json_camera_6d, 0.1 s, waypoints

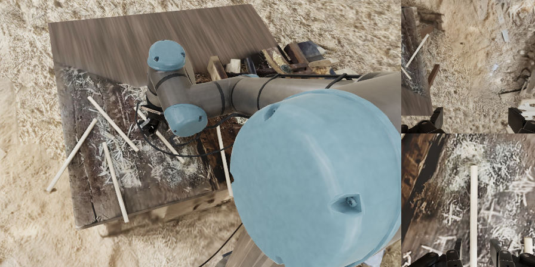R -125 -9 836, -19 49 85, -72 52 -46, 42. L -491 -13 275, -33 1 94, -91 24 -32, 87. Camera 763, 19 -49 -85
{"right": {"position": [-0.125, -0.009, 0.836], "rotation": [0.665, 0.702, -0.255, -0.723, 0.519, -0.455], "gripper": 0.042}, "left": {"position": [-0.491, -0.013, 0.275], "rotation": [0.234, 0.970, 0.070, -0.915, 0.244, -0.322], "gripper": 0.087}}

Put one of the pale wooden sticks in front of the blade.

{"right": {"position": [-0.126, -0.001, 0.849], "rotation": [0.660, 0.709, -0.249, -0.725, 0.512, -0.461], "gripper": 0.037}, "left": {"position": [-0.491, -0.013, 0.275], "rotation": [0.234, 0.970, 0.070, -0.915, 0.244, -0.322], "gripper": 0.087}}
